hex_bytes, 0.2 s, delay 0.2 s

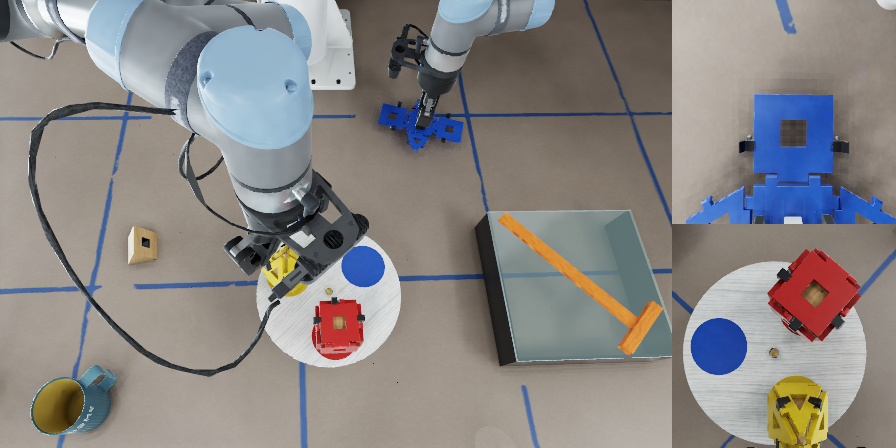R -42 538 211, 0 100 0, -72 0 -70, 68. L 229 770 614, 0 100 0, 26 0 97, 42. Camera 819, 4 91 41, 100 -5 0

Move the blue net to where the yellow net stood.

5EB9457E489F8786ED1D5800800800800800800FAB
